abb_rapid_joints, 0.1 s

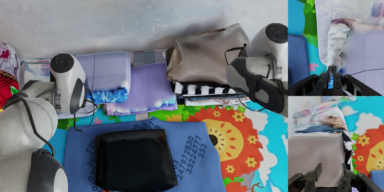R joints -1 25 0 -101 -2 143 98, 731 -316 209, 28 -4 -96, -95 11 -28, 53. L joints 8 32 -10 -105 10 151 -99, 708 300 116, 25 1 -97, 97 4 25, 9. Camera 120 83 1106, 51 -2 -86, -5 -100 0
T_ROB_R: MoveAbsJ [-0.6,25.2,0.1,-101.5,-2.0,142.9,97.6], vmax, fine, tool0;
T_ROB_R: g_MoveTo 52.5;
T_ROB_L: MoveAbsJ [8.5,32.1,-9.8,-105.5,9.6,151.4,-99.4], vmax, fine, tool0;
T_ROB_L: g_MoveTo 9.3;

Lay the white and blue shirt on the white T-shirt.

T_ROB_R: g_MoveTo 52.2;
T_ROB_L: MoveAbsJ [12.8,32.4,-10.3,-104.4,7.5,149.7,-93.4], vmax, fine, tool0;
T_ROB_L: g_MoveTo 0.0;
